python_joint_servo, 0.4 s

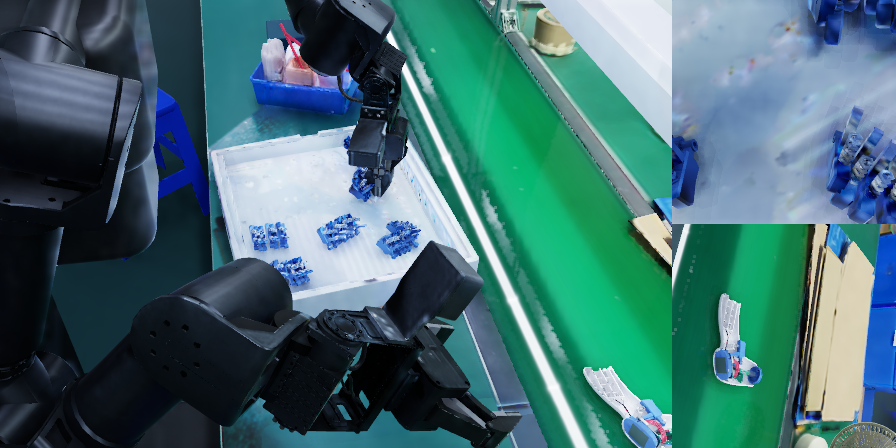R joints 21 -8 -24 -153 13 71 50, 367 -325 206, 81 22 -54, 27 -96 1, 107. L joints -74 49 -108 -119 -3 49 -59, 372 178 48, 1 0 -100, -91 41 -1, 0. Camera 161 -708 780, 11 73 -67, 99 -16 -1
right.servo_j([0.364, -0.146, -0.411, -2.669, 0.235, 1.232, 0.871])
right.gripper.move(0.107)
left.servo_j([-1.284, 0.850, -1.881, -2.078, -0.053, 0.857, -1.037])
left.gripper.move(0.000)

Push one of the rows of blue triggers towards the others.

left.servo_j([-1.270, 0.989, -1.944, -2.278, -0.107, 0.932, -1.001])
